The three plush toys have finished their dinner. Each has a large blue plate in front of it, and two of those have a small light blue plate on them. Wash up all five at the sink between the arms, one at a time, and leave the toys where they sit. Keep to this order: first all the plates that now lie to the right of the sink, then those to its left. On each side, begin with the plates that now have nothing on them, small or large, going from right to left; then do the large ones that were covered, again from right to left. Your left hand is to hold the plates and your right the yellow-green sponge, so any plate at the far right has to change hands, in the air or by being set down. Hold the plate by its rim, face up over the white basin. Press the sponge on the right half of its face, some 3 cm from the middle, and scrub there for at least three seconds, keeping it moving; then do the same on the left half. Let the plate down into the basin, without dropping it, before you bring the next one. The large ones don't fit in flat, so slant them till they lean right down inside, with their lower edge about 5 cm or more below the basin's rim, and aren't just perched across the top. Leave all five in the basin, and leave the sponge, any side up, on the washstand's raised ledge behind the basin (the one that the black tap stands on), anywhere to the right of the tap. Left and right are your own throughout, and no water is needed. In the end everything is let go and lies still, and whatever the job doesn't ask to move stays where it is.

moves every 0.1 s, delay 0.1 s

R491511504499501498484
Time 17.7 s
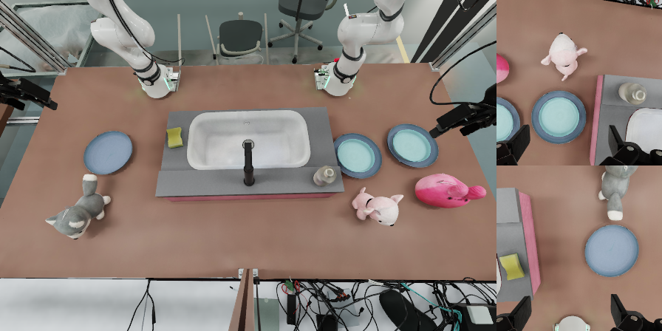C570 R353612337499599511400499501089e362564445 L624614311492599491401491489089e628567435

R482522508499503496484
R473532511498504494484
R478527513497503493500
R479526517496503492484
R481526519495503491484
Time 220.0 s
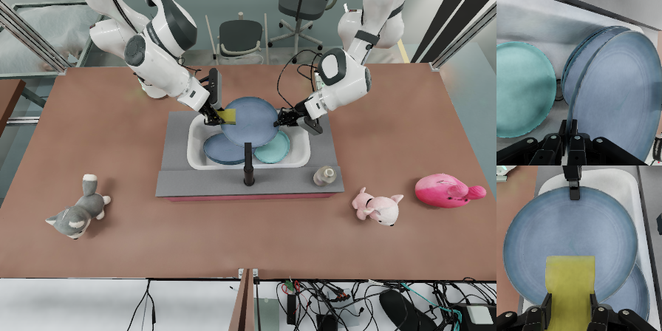C570 R474659360544589510504509401043e376565445 L522680363430572502428430501008e617565444

R500530500 L460501486499494501493
R501538500 L459500486499494501493
R502531500 L468500488500494501493
R504529499 L481501489500494501493
R505525499 L493501490500494501493
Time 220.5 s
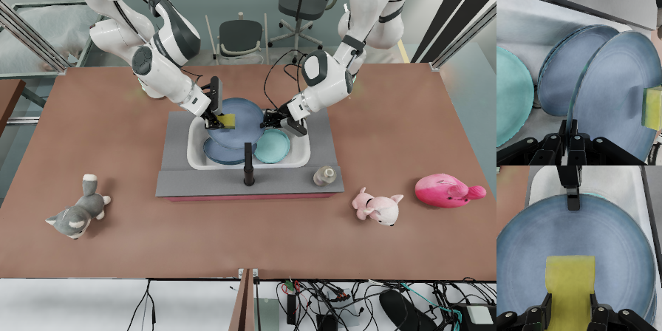C570 R472669360543590509503509400043e377566443 L509680361430571502429430501008e612567439

R506523499 L499500491499494500493
R506522500 L501498492499494500493
R507518500 L501498492499494500493
R507515501 L500498495499495501493
R507513501 L499498498500497501493
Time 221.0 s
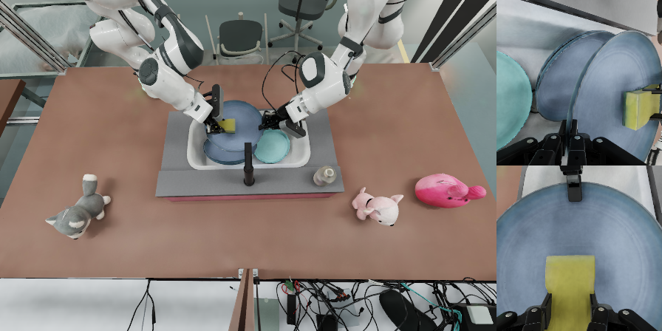C570 R472675360542590509503508400043e378567440 L509681359430572499428430499008e611568437

R507512501
R508512501
R508512501
R508511501501499497490
R508510502501499497490
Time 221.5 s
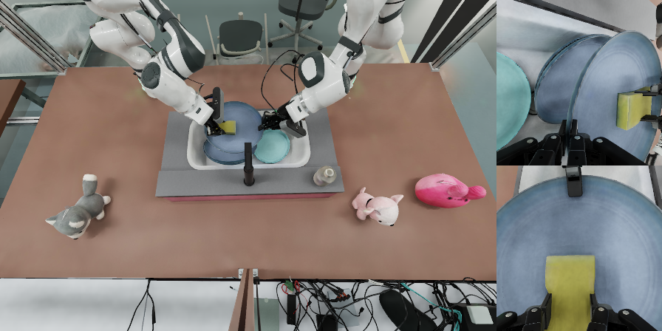C570 R472678359542590509503508400043e378567438 L509681359430571498429430498008e611568437

R507509502
R507508502
R507508502 L500499501
R507508502
R506507502 L500498501
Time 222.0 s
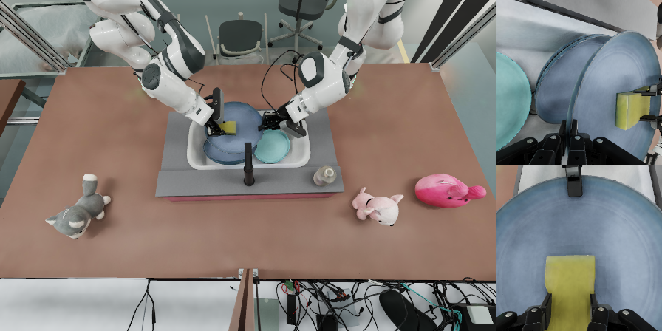C570 R472679359543590509504508400043e379567438 L509681359430571498429430498008e611568437

R505505502 L500498501
R503503501 L500498501
R502501501 L499497500
L499496499
L499496499
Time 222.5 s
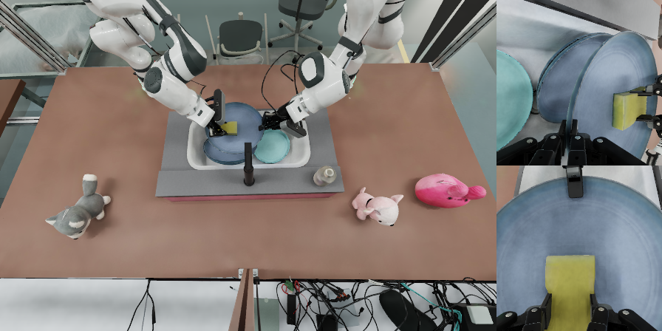C570 R474681360544589510504509400043e379568436 L510682359430572498428430497008e611568437

L499496499
L499496499
R502502491 L499496499
R504506482 L499496499
R511506485 L499496499
R516506490 L498496501
